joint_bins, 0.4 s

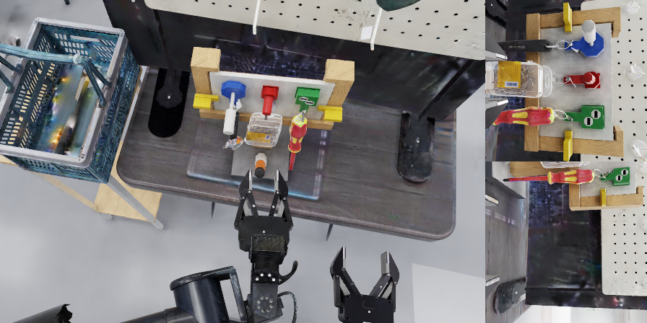R joints -11 -41 82 -85 -25 -42 -61, 356 -151 122, 99 10 -7, 10 -99 -1, 71. L joints -11 22 -65 -97 23 -6 72, 433 52 198, 98 18 -9, 18 -98 -1, 39. Camera 231 46 857, 32 7 -94, 21 -98 0

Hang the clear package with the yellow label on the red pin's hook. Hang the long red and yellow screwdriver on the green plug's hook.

128 128 128 128 128 128 128 170 130 129 129 127 127 128 127 94
